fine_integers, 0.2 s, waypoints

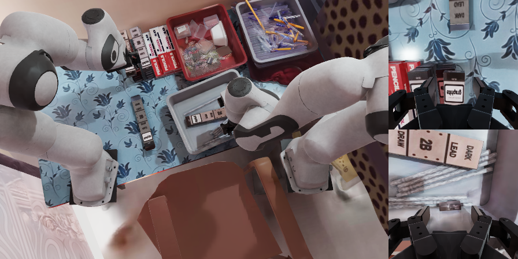R 103 -156 64, -6 -11 -99, 34 -94 8, 64. L 361 261 110, 2 -10 -99, -20 97 -11, 58. Camera -262 28 1201, 31 -1 -95, -6 -100 -1
10282,-15596,6424,29928,5267,-1236,6425,36143,26121,11041,-3215,31153,-1658,5838

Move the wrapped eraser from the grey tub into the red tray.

10482,-15608,4024,29999,5181,-1128,6395,36942,26075,9641,-3401,31279,-963,5827
